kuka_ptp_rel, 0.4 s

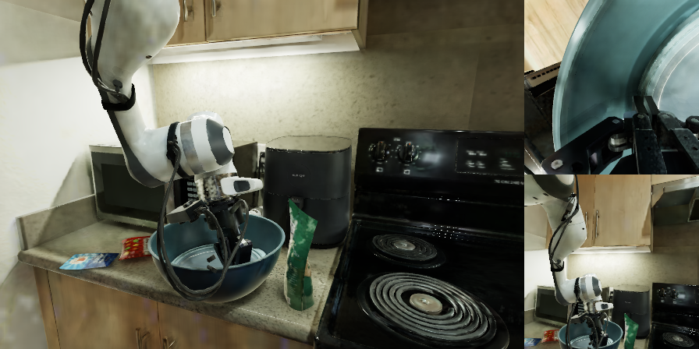R joints -1 14 1 -134 -28 135 54, 462 -65 62, -17 -33 -93, 49 79 -37, 5. Camera -19 -323 406, 89 39 -22, 40 -92 0

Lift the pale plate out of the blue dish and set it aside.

PTP_REL {A1 0.01, A2 0.06, A3 0.06, A4 0.12, A5 0.04, A6 -0.25, A7 -0.08}
GRIP(0.2)
